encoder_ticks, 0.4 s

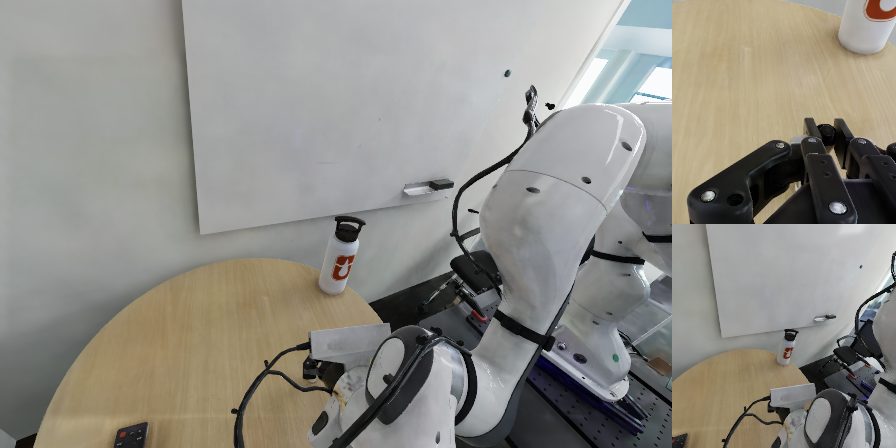R joints 67 52 22 -100 -76 105 -30, 230 551 143, 78 -22 -58, -26 -96 0, 17. Camera -10 800 671, 66 -53 -54, -50 -84 21
2805,2635,2295,910,1185,3239,1705,17

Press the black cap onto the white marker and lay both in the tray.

2814,2628,2285,911,1190,3240,1695,0
